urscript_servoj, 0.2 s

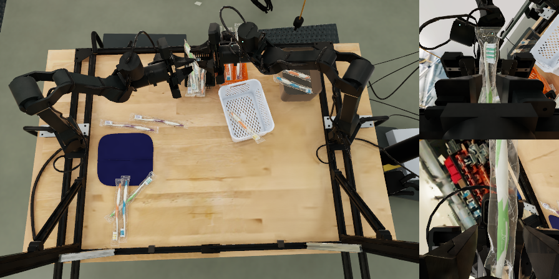R joints -34 110 66 33 -30 113, 226 38 197, 6 98 -18, -48 -13 -87, 38. L joints 31 96 37 58 15 -120, 194 41 213, 26 -96 0, -49 -13 -86, 18. Camera -270 3 1027, 26 -1 -96, -3 -100 0
servoj([-0.5891, 1.9278, 1.1436, 0.5719, -0.5245, 1.9647]) # right
rq_move(133) # right
servoj([0.5434, 1.6795, 0.6490, 1.0203, 0.2702, -2.0953]) # left
rq_move(198) # left

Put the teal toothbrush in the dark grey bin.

servoj([-0.5826, 1.9513, 1.1618, 0.5879, -0.5201, 1.9687]) # right
rq_move(146) # right
rq_move(255) # left
